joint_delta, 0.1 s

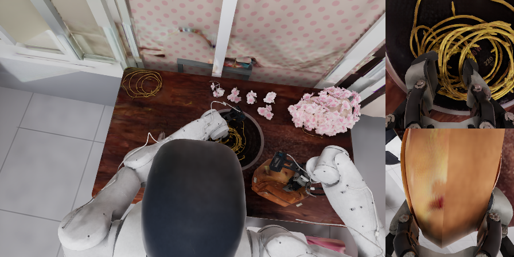R joints 21 13 -19 -124 -1 -39 85, 235 -382 199, -6 19 -98, 88 -46 -14, 82. L joints 30 -105 -23 -43 48 -2 -61, 462 -144 41, 20 -28 -94, -81 -59 0, 32. Camera 61 -8 1225, 33 1 -95, 7 -100 1

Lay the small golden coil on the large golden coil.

R500500500500500500500462 L488499533514468504518468
